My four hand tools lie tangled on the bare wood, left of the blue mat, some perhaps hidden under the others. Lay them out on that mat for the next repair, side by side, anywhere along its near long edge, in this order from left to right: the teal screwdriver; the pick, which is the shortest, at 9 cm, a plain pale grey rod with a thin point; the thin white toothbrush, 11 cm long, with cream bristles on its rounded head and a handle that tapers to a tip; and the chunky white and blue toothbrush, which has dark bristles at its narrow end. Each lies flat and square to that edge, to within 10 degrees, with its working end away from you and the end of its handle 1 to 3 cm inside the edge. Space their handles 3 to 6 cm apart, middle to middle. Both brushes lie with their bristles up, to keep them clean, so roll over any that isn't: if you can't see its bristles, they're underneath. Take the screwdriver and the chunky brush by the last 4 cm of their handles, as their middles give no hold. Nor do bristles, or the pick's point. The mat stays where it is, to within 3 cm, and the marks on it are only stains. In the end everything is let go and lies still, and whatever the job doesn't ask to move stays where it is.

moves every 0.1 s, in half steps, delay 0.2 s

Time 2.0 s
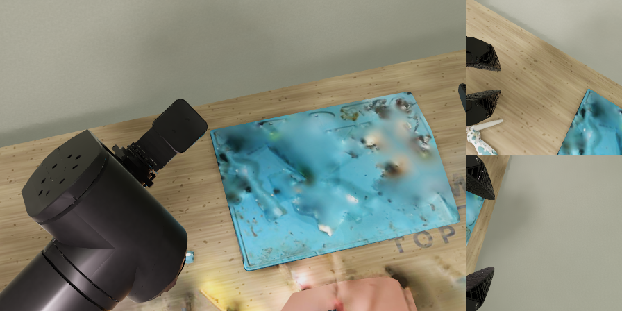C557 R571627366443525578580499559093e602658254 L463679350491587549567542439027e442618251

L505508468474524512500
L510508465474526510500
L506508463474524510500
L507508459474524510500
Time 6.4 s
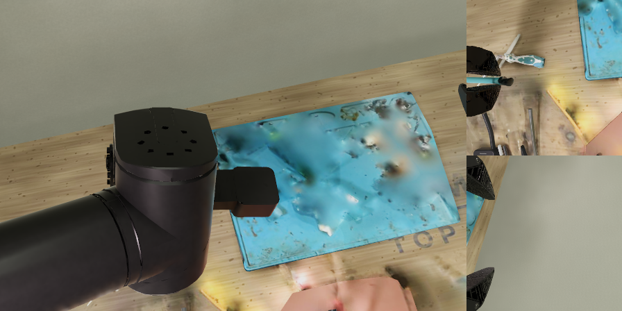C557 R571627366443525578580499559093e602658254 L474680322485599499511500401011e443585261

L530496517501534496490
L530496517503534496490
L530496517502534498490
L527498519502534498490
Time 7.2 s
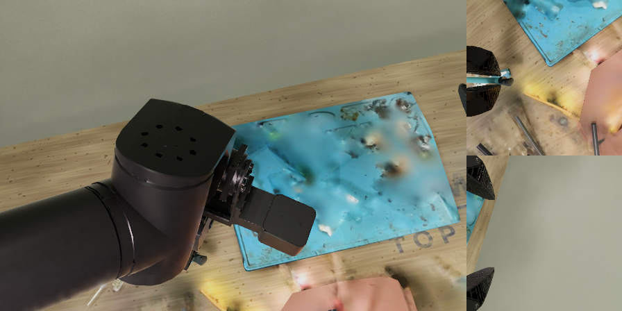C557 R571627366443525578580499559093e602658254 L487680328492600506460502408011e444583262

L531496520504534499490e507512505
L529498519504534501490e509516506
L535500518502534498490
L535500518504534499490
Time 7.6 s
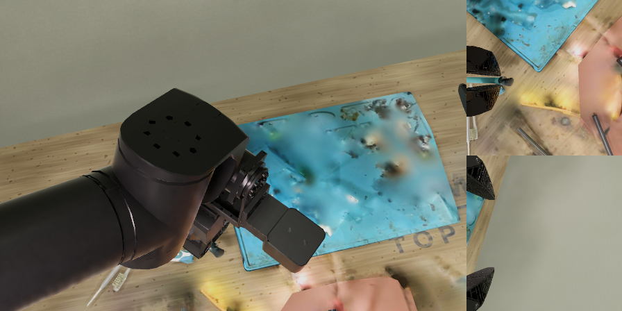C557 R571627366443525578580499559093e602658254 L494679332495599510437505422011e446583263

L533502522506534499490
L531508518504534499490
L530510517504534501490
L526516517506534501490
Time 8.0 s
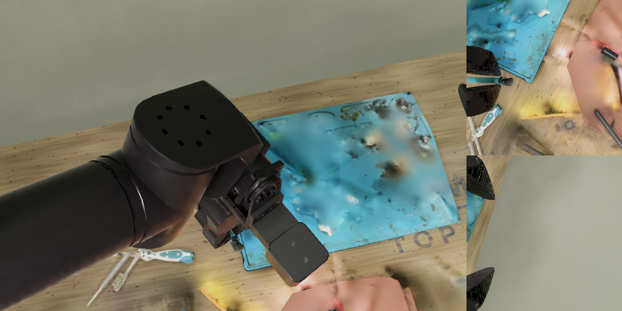C557 R571627366443525578580499559093e602658254 L501680335499599514419508442011e449585265

L524520514506532501490e519526509
L513514508502518502490e510528504
L511516504502516498490
L509516506504520499490
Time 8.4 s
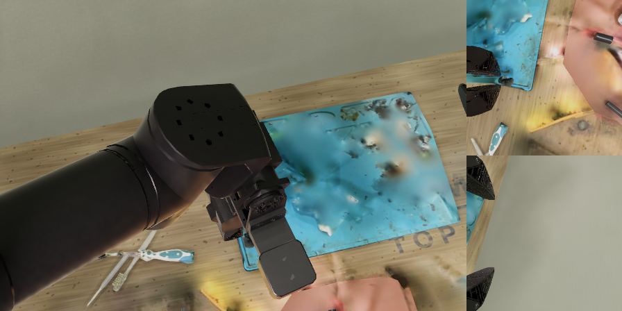C557 R571627366443525578580499559093e602658254 L506683338502599517408508462011e453587267

L504520503502518502490
L504514503502512502490
L502512500e500518498
L500514500e497524495
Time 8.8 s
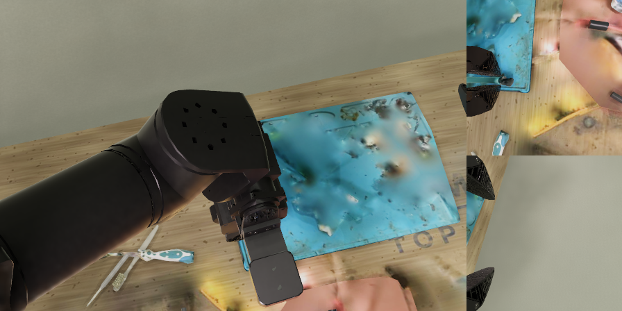C557 R571627366443525578580499559093e602658254 L507687338504598518404509474011e455590267

L502514500
L500510502
L500506502
L502504502500500498514
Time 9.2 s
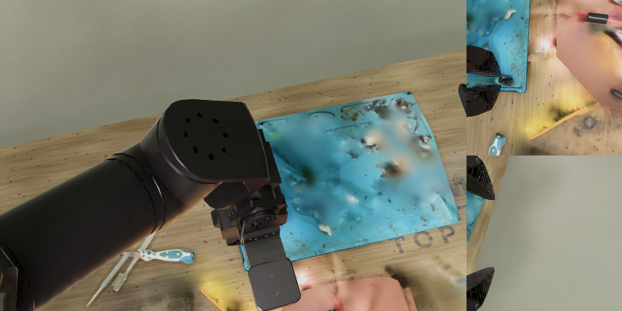C557 R571627366443525578580499559093e602658254 L507689338504598519403508476011e455593267

L502502502500500500512
L500500502500500500510
hold
hold
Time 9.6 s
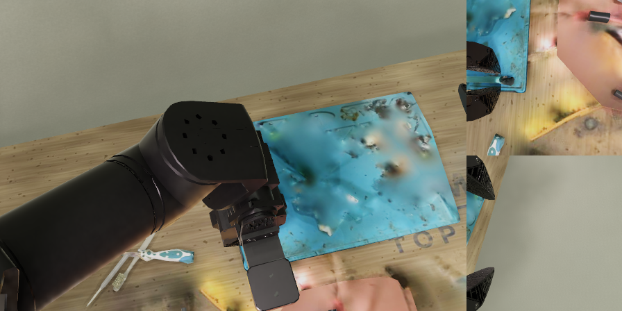C557 R571627366443525578580499559093e602658254 L507690338504598519403509476020e455593267

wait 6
L501480496
L499460492
L495458495500486502500
L490468496497470504500
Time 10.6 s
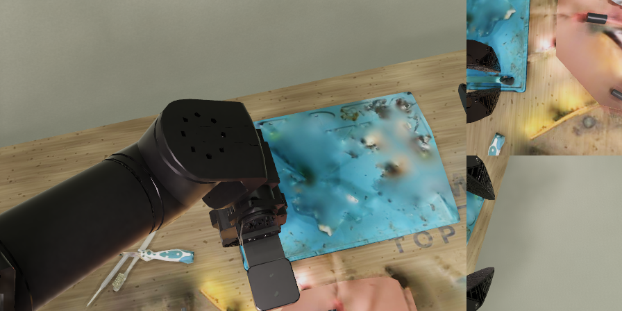C557 R571627366443525578580499559093e602658254 L507688338504598518403509476022e454593267

L490480490495466503510e487514492
L484486489495466503510e487518492
L482494489495466503507
L479494490497466504500
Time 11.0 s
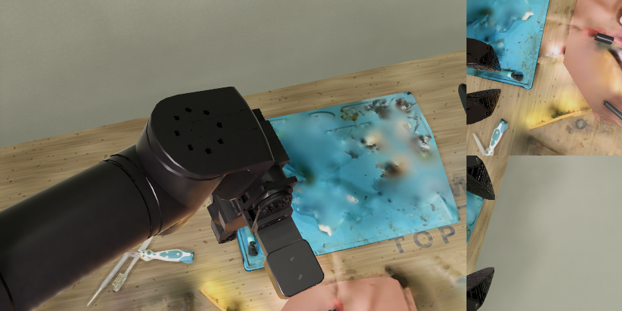C557 R571627366443525578580499559093e602658254 L504682337497599517410505456027e451592266

L479498490497466504500
L477500490497466506500
L477502490497466506500
L479504490499468506500
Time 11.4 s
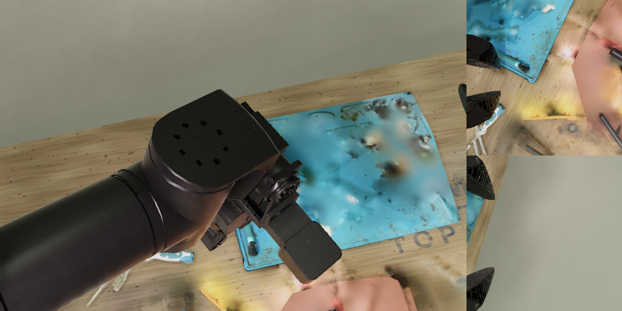C557 R571627366443525578580499559093e602658254 L499681336490599513425501434031e450594265

L481506491501468506500e504522499
L481506491501468506500e508524499
L484508489499466506500
L481504491501466506500
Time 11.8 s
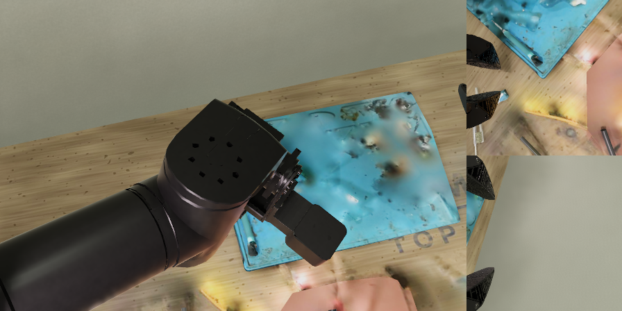C557 R571627366443525578580499559093e602658254 L493682335482598510445498417031e451596265

L479506492503466509500
L477508492503468509500
L489506494501482504500
L487504494501484504500
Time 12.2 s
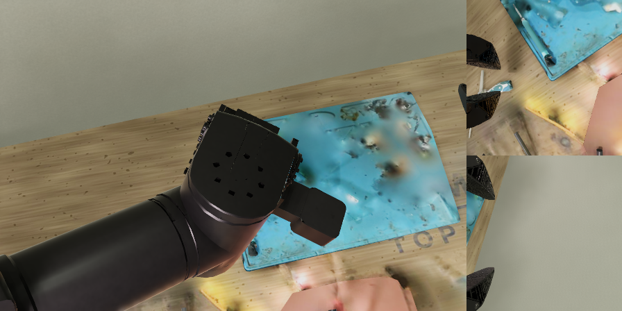C557 R571627366443525578580499559093e602658254 L488682333475597506468497405031e453599266

L485504495503478507500
L487506494503480507500
L493504495499490504500
L492504497499490504500
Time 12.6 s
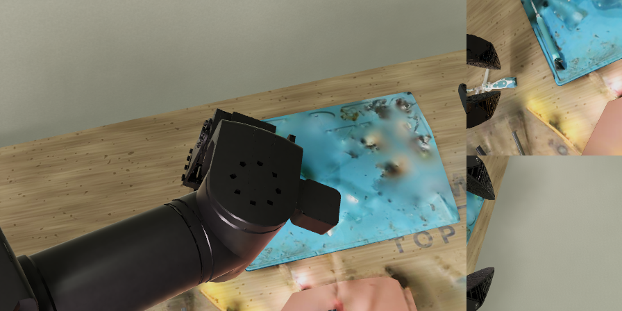C557 R571627366443525578580499559093e602658254 L485683333471596504482499402031e456600266

L489504496503484505500
L487504494503482505500e517492509
L489504494501484504500e517490509
L491498503501492504500
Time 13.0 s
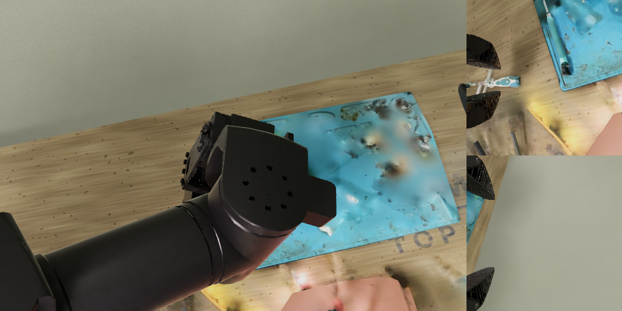C557 R571627366443525578580499559093e602658254 L483684332468595502493500400031e458600267

hold
hold
hold
hold
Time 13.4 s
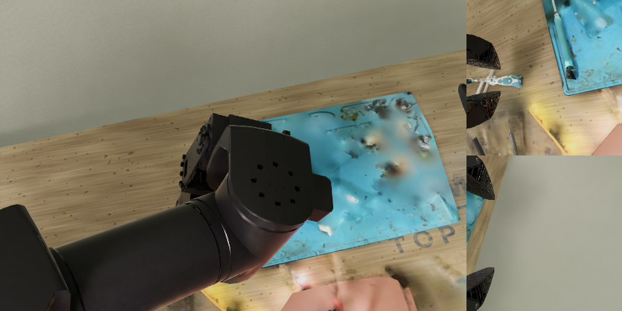C557 R571627366443525578580499559093e602658254 L481684332466594501498500400031e460600268

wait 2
L502522498
L502542498
L503540496
L500524498
L500512500
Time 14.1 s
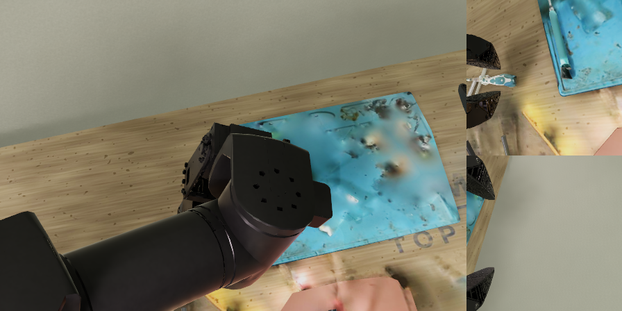C557 R571627366443525578580499559093e602658254 L482689332466594501498500400031e461602268

L500508500
L500504500502498500468
L500502500502498500468
L502500500500500500479
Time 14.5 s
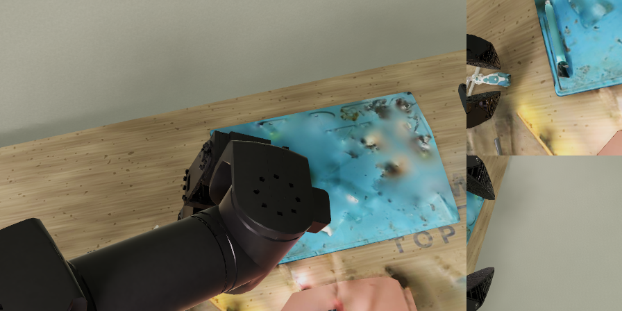C557 R571627366443525578580499559093e602658254 L481691332466594500499500400026e461603268

L502500500500502500481
L502502500500502500481
L500502500500500500481
L500486500
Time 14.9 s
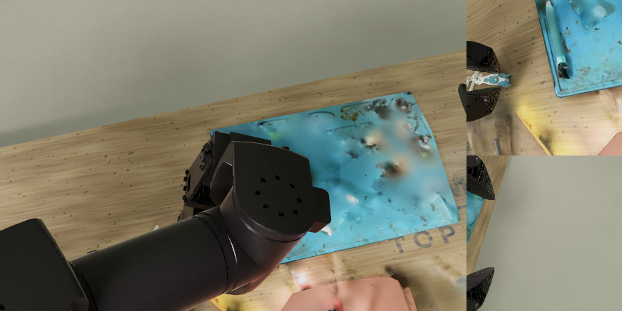C557 R571627366443525578580499559093e602658254 L482691332466594501499500400019e462603268

L500470500
L500446502
L500432502
L501454504
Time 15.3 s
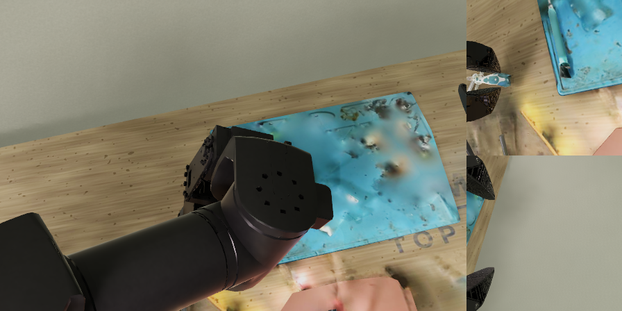C557 R571627366443525578580499559093e602658254 L482687331466594500499500400019e461601268

L500486502
hold
hold
hold
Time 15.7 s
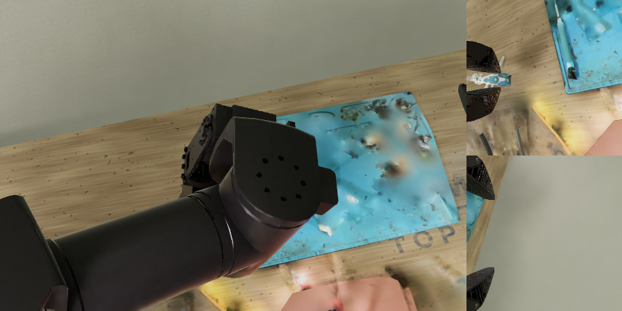C557 R571627366443525578580499559093e602658254 L482680332466594501499500400019e459597268

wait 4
L525498508499516494490
L548498514500530490490
L558496514502534488490
L559498512500534488490
L558498514502534488490
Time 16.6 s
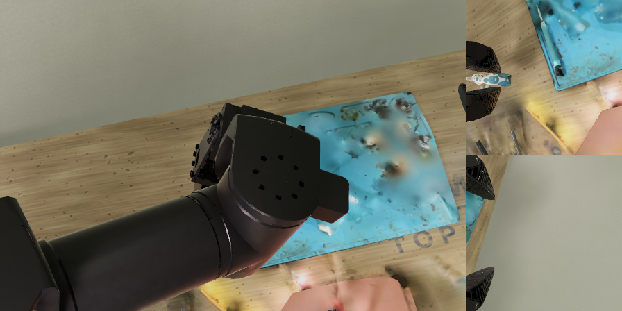C557 R571627366443525578580499559093e602658254 L488680333471595505485501401019e458597268

L556496516504534489490
L556496514504536490490
L556496514504536490490
L558496514506534491490
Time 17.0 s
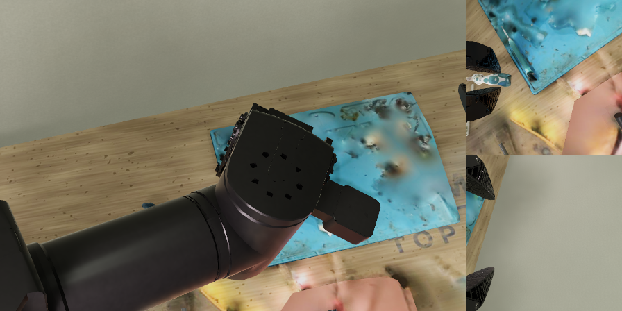C557 R571627366443525578580499559093e602658254 L500680336481597513460504408019e457597268

L556496516507534493490
L556496516507536493490
L558496516507534493490
L556494518511534496490e510512502
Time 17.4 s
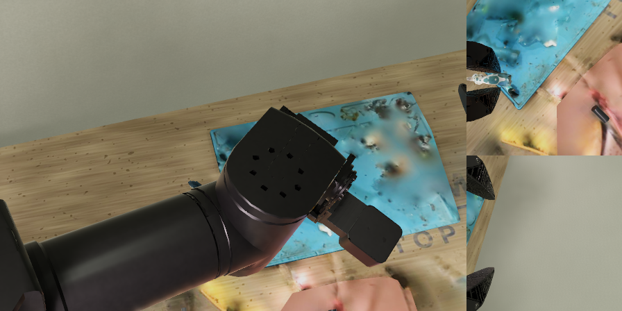C557 R571627366443525578580499559093e602658254 L512679339491597521438511422019e457597268

L558494518511534496490e512512502
L560500514509534495490
L558500518513534496490
L552510515513532498490
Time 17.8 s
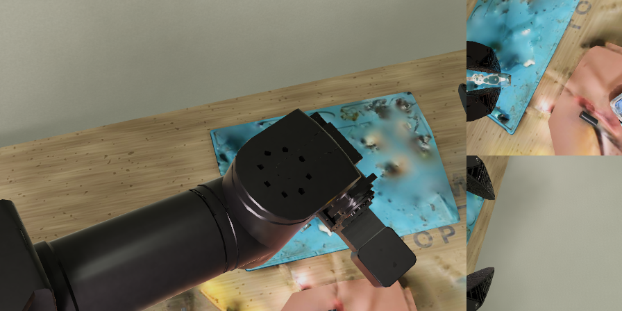C557 R571627366443525578580499559093e602658254 L524679342502596528421518442019e459598268

L542518513512530500490
L529514509508520501490
L513520504506514501490e505520497
L511522504508516499490e499526494
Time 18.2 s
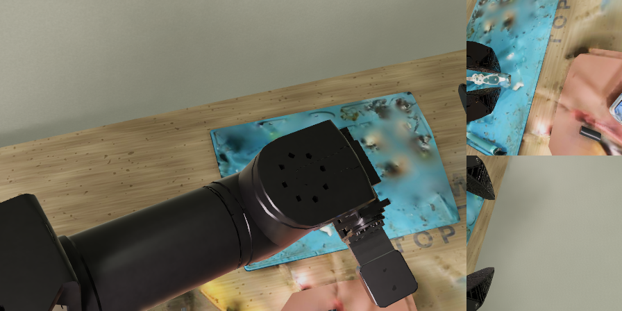C557 R571627366443525578580499559093e602658254 L534681345510593535410524463019e462599269

L508526499504514499490
L505518505504510499490
L501514504504506501490
L500514500
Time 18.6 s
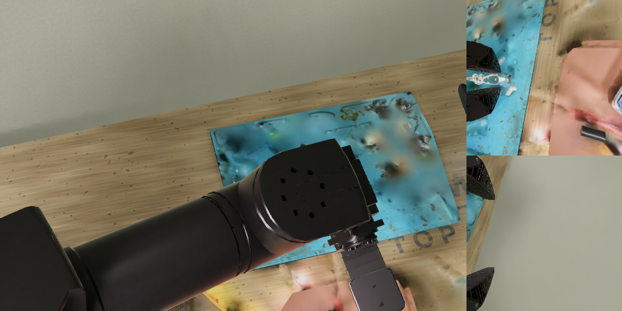C557 R571627366443525578580499559093e602658254 L537685346515591538407526474019e463602269

L500514500
L502516500
L502510500e503520494
L502506500e501522494
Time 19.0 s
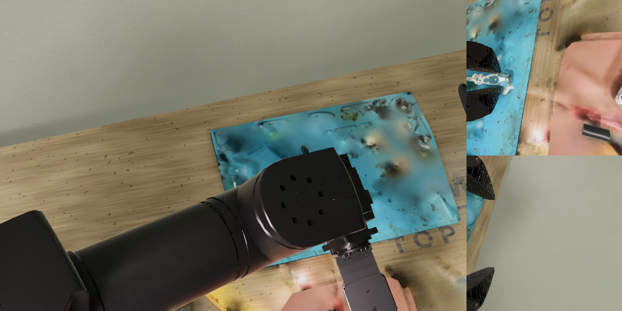C557 R571627366443525578580499559093e602658254 L537688346515591539407526476019e463603268

L502506500
L498504502500500500514
L497500504500500500511
L497500504500500500508
